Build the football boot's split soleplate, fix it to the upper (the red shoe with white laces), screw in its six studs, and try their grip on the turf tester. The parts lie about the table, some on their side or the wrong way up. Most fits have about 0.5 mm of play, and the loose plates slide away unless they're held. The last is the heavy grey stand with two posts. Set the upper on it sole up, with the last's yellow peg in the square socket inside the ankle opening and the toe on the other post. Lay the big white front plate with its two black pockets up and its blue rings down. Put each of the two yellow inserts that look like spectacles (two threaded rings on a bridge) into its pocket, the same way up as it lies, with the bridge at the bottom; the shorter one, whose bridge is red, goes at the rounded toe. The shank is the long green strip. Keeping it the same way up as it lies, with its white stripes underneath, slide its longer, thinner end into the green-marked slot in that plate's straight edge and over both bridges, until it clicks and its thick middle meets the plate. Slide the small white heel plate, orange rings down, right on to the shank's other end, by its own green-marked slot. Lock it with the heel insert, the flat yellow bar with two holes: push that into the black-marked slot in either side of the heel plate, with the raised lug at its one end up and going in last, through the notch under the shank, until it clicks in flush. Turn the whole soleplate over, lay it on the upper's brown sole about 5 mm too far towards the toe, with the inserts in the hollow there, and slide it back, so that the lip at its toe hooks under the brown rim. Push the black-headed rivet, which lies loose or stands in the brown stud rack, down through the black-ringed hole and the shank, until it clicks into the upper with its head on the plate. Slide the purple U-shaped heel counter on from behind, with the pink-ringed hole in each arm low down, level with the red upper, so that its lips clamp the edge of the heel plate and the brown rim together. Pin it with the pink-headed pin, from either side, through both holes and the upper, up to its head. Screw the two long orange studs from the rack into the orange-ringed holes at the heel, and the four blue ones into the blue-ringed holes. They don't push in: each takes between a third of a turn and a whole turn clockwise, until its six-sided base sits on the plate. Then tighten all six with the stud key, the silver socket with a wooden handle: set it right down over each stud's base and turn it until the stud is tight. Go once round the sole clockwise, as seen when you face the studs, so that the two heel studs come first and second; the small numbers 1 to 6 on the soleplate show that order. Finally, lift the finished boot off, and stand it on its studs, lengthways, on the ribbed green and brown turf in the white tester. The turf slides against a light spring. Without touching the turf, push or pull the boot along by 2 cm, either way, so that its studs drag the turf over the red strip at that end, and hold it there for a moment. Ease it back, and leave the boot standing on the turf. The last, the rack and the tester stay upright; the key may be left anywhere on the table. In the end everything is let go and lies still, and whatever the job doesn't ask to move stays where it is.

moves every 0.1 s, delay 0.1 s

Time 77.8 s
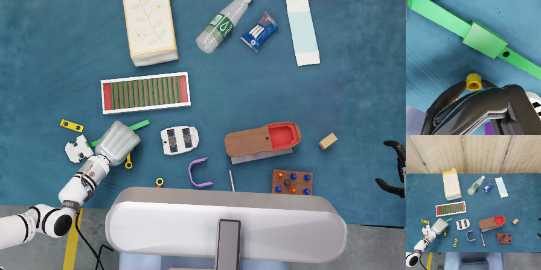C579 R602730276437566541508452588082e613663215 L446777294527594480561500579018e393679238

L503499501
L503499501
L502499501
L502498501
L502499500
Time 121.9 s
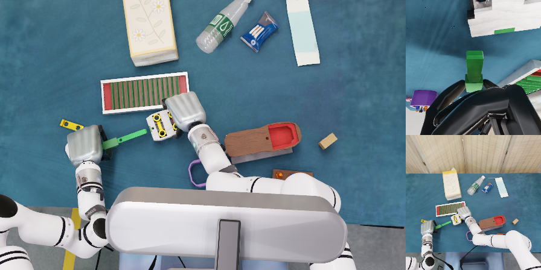C579 R477771310439576478466501594073e548682254 L434771296560577522466499594021e405683247

hold
L502500501499501499490
L504501502498501498490
L505500502
L505500502
L505500502
L506501501
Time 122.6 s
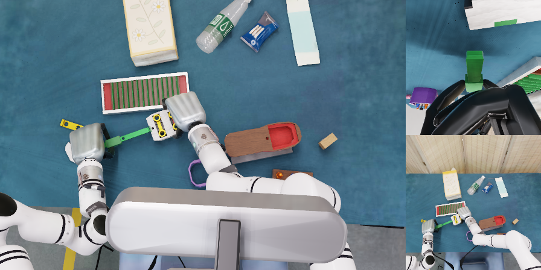C579 R477771310439576478466501594073e548682254 L436770297561576521467501594021e405682248

L506501501
L507501501
L506500502
L506500502
L504500501
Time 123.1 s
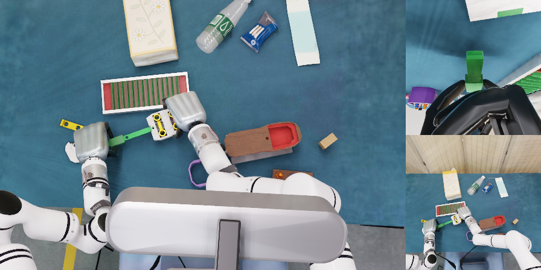C579 R477770310439576478467500594073e548682254 L439771298561576521467501594021e407683249

L502500500
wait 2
L508500502
L514500505
L517500506
L516500506
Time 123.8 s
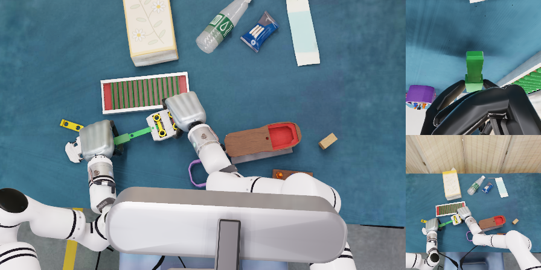C579 R477771310439576478466501594073e548682254 L443771299561576521467501594021e410684250

L516501506
L517501506
R498500498 L519501506
L515500505
L510500504
